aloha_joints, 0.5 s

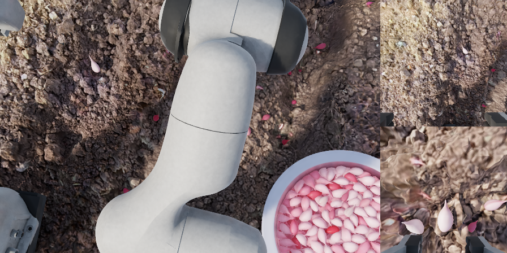R joints -6 60 -1 -97 -1 156 -14, 627 -289 20, -1 -2 -100, 80 -60 1, 39. L joints -1 -38 0 -160 0 121 45, 326 205 419, -2 0 -100, -1 -100 0, 78. Camera -9 -225 1161, 26 3 -96, 13 -99 0
[-0.017, -0.658, 0.003, -2.785, -0.002, 2.107, 0.779, 1.00, -0.109, 1.046, -0.015, -1.685, -0.021, 2.727, -0.237, 0.50]

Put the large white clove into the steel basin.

[-0.017, -0.658, 0.003, -2.785, -0.002, 2.107, 0.779, 1.00, -0.122, 1.057, -0.002, -1.663, 0.010, 2.717, -0.269, 0.49]
